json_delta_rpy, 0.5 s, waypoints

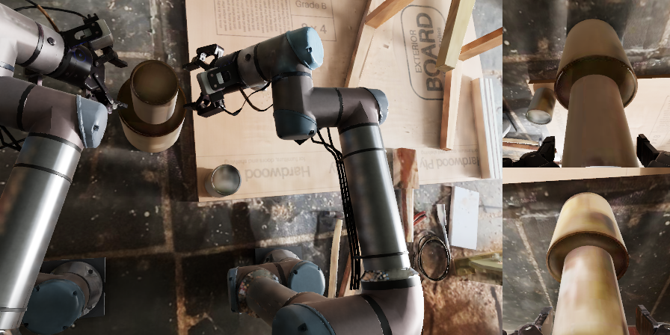R 478 24 341, 0 64 -77, -100 0 0, 87. L 473 154 342, 0 -65 -76, 100 0 0, 88. Camera 185 97 1118, 14 -27 -95, -3 -96 27

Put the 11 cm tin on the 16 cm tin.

{"right": {"position": {"x": -27.4, "y": -64.3, "z": 84.9}, "rotation": {"roll": 0.1, "pitch": -0.1, "yaw": -0.1}, "grip": 1.00}, "left": {"position": {"x": -92.2, "y": -34.6, "z": 85.8}, "rotation": {"roll": -0.1, "pitch": -0.3, "yaw": 0.1}}}
